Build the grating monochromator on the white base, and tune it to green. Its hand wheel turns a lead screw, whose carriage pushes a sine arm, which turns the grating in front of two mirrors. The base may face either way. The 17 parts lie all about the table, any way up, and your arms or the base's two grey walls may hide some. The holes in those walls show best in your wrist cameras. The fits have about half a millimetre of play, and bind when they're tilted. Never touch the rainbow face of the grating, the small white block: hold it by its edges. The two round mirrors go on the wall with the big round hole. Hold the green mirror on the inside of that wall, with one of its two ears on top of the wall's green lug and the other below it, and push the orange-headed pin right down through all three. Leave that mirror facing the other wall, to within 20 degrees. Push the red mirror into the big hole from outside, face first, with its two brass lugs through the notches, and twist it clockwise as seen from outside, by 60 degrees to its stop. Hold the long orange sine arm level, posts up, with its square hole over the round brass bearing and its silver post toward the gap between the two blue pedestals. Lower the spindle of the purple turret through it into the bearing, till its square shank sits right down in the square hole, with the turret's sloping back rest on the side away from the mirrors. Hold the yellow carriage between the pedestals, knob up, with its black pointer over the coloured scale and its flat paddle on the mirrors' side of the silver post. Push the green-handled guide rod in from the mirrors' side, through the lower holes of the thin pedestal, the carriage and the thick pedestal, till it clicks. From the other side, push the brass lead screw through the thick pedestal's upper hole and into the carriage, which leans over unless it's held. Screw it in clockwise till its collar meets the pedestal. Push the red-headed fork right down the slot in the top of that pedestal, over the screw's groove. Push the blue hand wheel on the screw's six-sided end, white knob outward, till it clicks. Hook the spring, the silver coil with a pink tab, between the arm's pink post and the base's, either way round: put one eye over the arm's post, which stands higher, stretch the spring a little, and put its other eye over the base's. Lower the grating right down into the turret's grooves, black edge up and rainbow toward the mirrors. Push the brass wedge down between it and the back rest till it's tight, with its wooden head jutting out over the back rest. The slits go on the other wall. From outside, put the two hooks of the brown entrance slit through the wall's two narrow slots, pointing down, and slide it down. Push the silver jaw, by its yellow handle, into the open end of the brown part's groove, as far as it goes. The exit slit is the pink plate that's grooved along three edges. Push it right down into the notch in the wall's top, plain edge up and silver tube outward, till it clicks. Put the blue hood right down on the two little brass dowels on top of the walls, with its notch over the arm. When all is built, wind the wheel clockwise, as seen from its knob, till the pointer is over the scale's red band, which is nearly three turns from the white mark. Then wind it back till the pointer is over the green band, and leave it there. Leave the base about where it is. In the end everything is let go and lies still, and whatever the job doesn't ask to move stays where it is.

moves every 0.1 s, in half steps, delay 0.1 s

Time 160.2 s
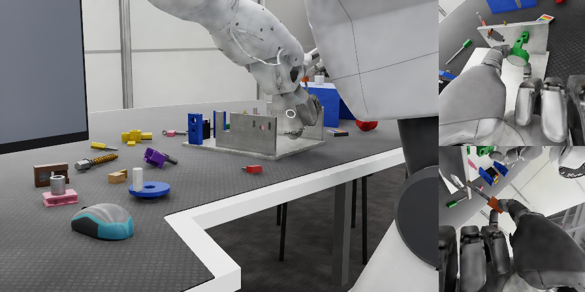C511 R551512573421555474529496404010e656445586 L544539557539519590542583464037e483468463

R501500487494502508493
R500500489496502510493
R501500490496502510493
R501500490496500507493
R501500490497500506493
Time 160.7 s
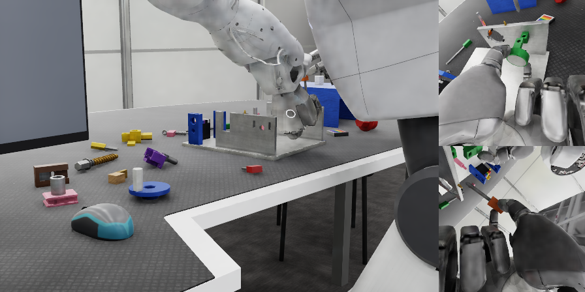C511 R552512570416547473528495404010e661452583 L544539557539519590542583464037e483468463

R500500494
R501504496499502504493
R500504494
R503510494497500503493
R501508496
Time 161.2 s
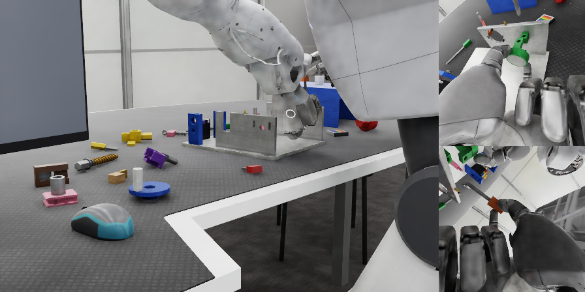C511 R552512569414543472528495404010e662456581 L544539557539519590542583464037e483468463

R500506494499500504493
R500508494
R500508494497500503493
R500506494
R500506494500500503493
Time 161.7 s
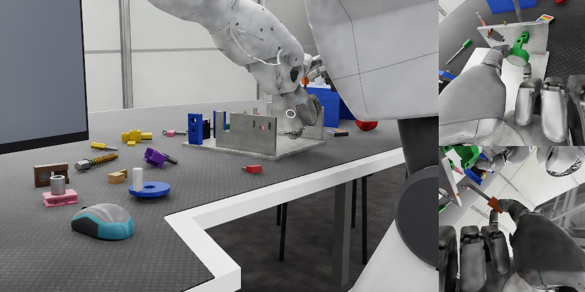C511 R552514567413540472528494404010e663459580 L544539557539519590542583464037e483468463

R501508496499502504493
R500504497
hold
hold
hold
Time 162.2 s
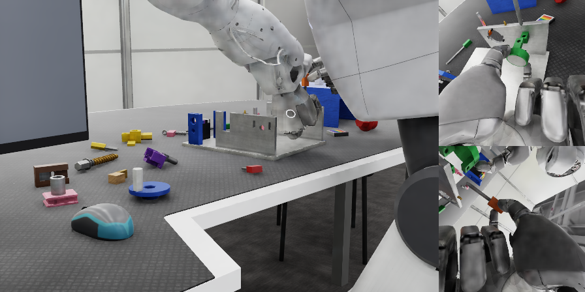C511 R552515567412538472528494404010e664461579 L544539557539519590542583464037e484468463

L506500503499500499490
L508500506496498499490
L507500507
L504500507
L506500506
L506500506
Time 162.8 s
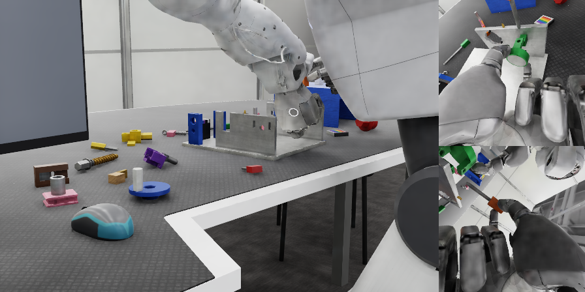C511 R552515567412538472528494404010e664461579 L546539558538520590543582463037e484469465

L504500507
L503500506
L504500504
L506500506
L504500507
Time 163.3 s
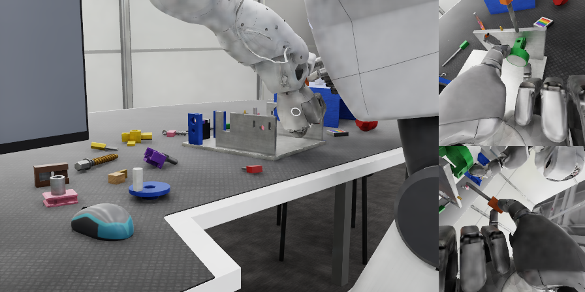C511 R552515567412538472528494404010e664461579 L547539560538520590543582463037e485469466

L504500507
L504500504
hold
L500502503
hold
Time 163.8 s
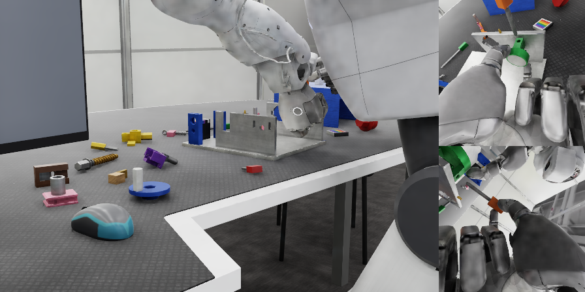C511 R552515567412538472528494404010e664461579 L548539561538520590543582463037e486470468

L500502500
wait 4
R500506500
R500510500
R501510499
R501510499
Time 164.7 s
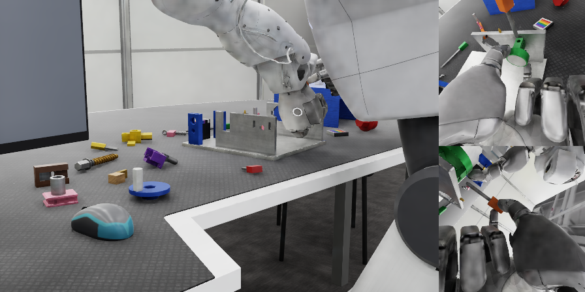C511 R552516567412538472528494404010e663462579 L548539561538520590543582463037e486470468

R500510500
R500506500
R500506500
R500506500
R500506500
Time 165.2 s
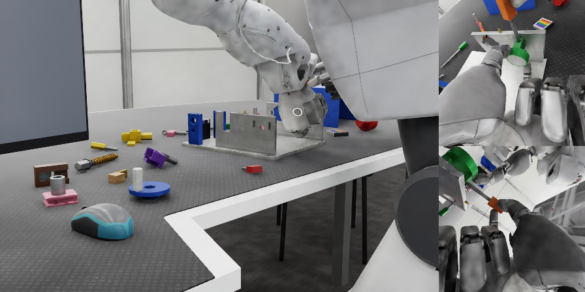C511 R552518567412538472528494404010e663464579 L548539561538520590543582463037e486470468

R500506500
R500508500
R500510500
R500510500
R501512499
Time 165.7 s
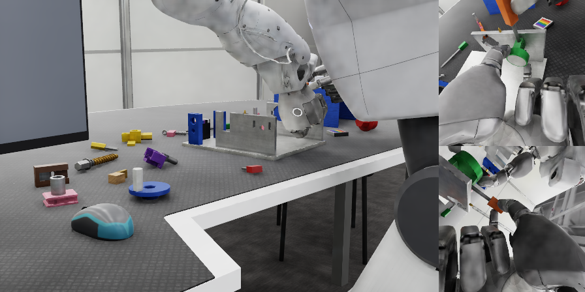C511 R552520567412538472527494404010e663466579 L548539561538521590543582463037e486470468

R501512499e507512490
R500514500
R503518500
R503516500
R500508500
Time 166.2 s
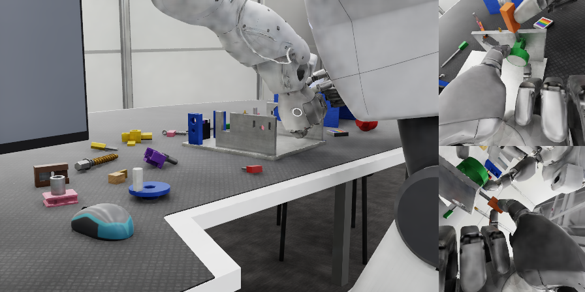C511 R552523567411537472528494404010e663468577 L548539561538521590543582463037e486470468

R500508500
R501510499
R501512499
R500514500e509510489
R500516500e510512487
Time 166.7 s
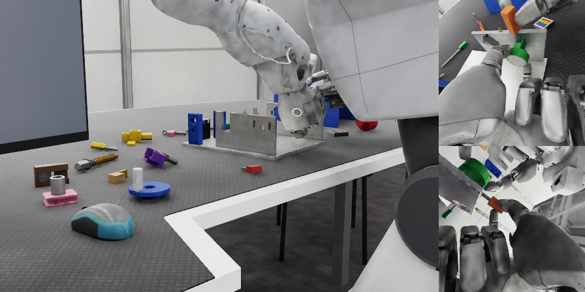C511 R552524567411536472528496404010e663469577 L548539561538521590543582463037e486470468

R501520499497500494493
R501518499497500494493
R501522499496500496493
R500524500496500496493
R500500500500500500493
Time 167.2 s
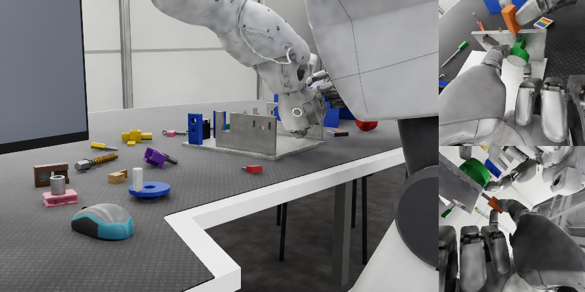C511 R552524567411537472528496404010e664470576 L548539561538521590543582463037e486470468

R500500500500500500493
R497500500
R500494500
R500494500
hold
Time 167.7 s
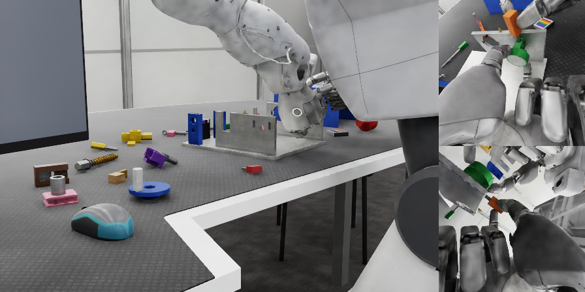C511 R552525567412538472528495404010e664470576 L548539561538521590543582463037e486470468

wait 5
R501500499
hold
R500502497
hold
R499504499
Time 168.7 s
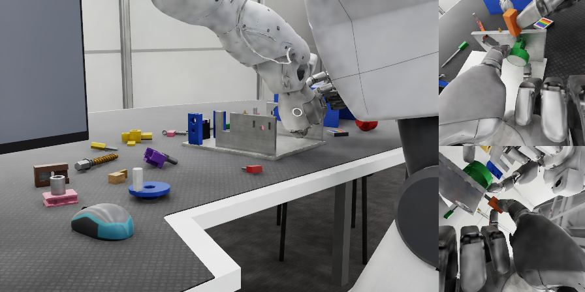C511 R552525567412538472528496404010e664470576 L548539561538521590543582463037e486470468

R497504500
R499504501e509510489
R500504503e511510486
R503504503
R503506503
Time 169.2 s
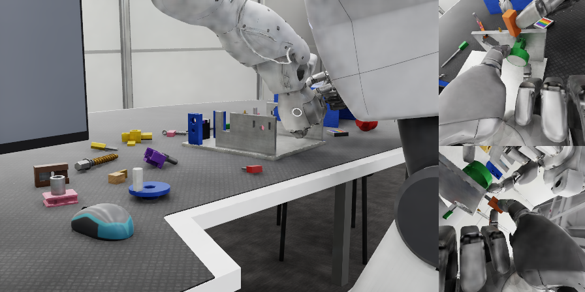C511 R552525567412537472529496404010e665471574 L548539561538521590543582463037e486470468

R504506501
R503506500
R501506501
R500504500
R500504500e507508490
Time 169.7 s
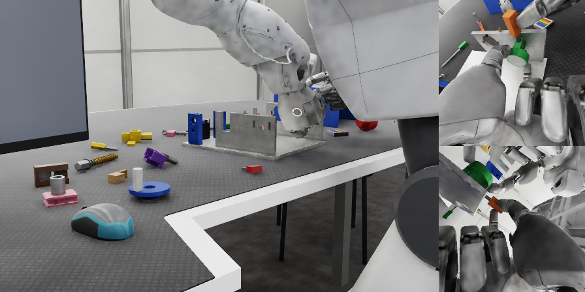C511 R552525567411537472529497404010e665472574 L548539561538521590543582463037e486470468

R500504500e509508489
R503504500
R503504500
hold
hold
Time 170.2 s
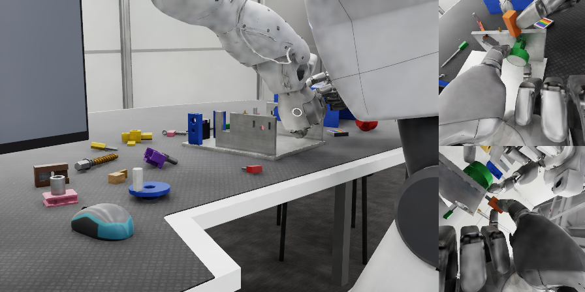C511 R552525567411537472529496404010e666473573 L548539561538521590543582463037e486470468

R500506500
R500508500
R500508500
R500510500
R500512500
R500514500e507514484
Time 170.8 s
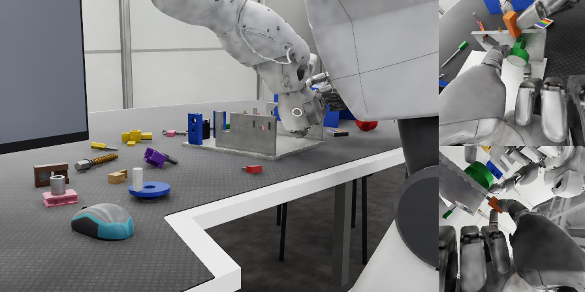C511 R552525567411537472529497404010e666473572 L548539561538521590543582463037e486470468

R500516500e510516482
R500500500500500500493
R500500500
R497498500
R499492499
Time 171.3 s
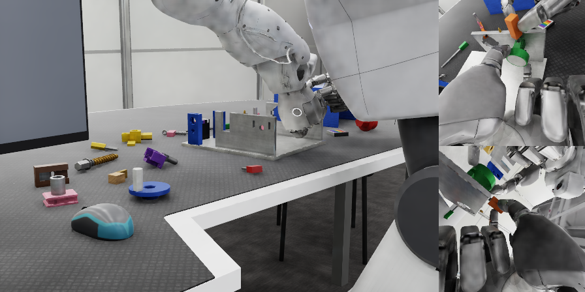C511 R552526567411537472529497404010e667474571 L548539561538521590543582463037e486470468

R499494499
R499496499
R499496499
R500496500
R500496500
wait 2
